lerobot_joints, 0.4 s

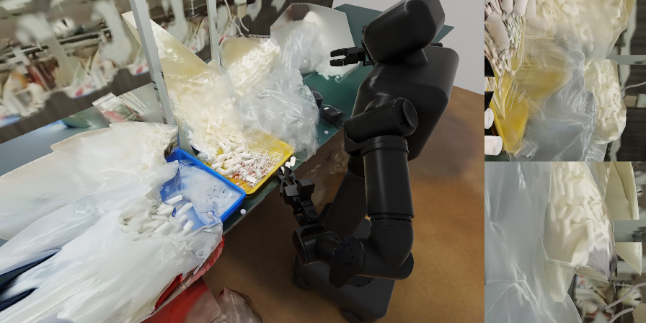R joints 8 -11 -57 -138 -2 54 76, 370 -449 219, 90 34 -27, 35 -94 0, 94. L joints 44 54 -22 -105 20 -49 2, 245 182 33, 78 -62 0, -62 -78 0, 12. Camera -10 805 765, 41 -56 -72, -81 -59 0
{"right_j1.pos": 8.1, "right_j2.pos": -11.2, "right_j3.pos": -56.7, "right_j4.pos": -138.1, "right_j5.pos": -2.2, "right_j6.pos": 54.2, "right_j7.pos": 76.2, "right_grip.pos": 100, "left_j1.pos": 43.7, "left_j2.pos": 54.2, "left_j3.pos": -21.6, "left_j4.pos": -104.8, "left_j5.pos": 19.8, "left_j6.pos": -49.4, "left_j7.pos": 2.0, "left_grip.pos": 13}

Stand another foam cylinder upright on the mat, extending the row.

{"right_j1.pos": 8.1, "right_j2.pos": -11.2, "right_j3.pos": -56.7, "right_j4.pos": -138.1, "right_j5.pos": -2.2, "right_j6.pos": 54.2, "right_j7.pos": 76.2, "right_grip.pos": 100, "left_j1.pos": 43.1, "left_j2.pos": 53.8, "left_j3.pos": -21.9, "left_j4.pos": -104.0, "left_j5.pos": 19.8, "left_j6.pos": -49.6, "left_j7.pos": 1.6, "left_grip.pos": 33}
